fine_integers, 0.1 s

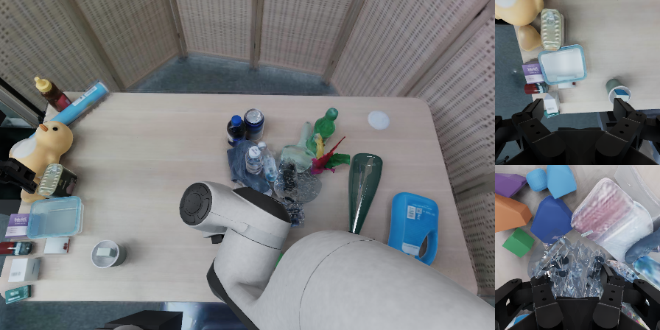R 338 -80 102, 12 -40 -91, 96 27 1, 54. L 347 446 280, -17 0 -98, -3 -100 0, 85. Camera 192 -26 854, 36 -1 -93, 3 -100 2
33838,-7987,10177,16761,22064,-3605,5427,34738,44633,27954,31285,-444,-2740,8469

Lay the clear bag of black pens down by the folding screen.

35684,1279,9816,17376,21693,-3818,1429,34723,44628,27970,31288,-446,-2726,8500
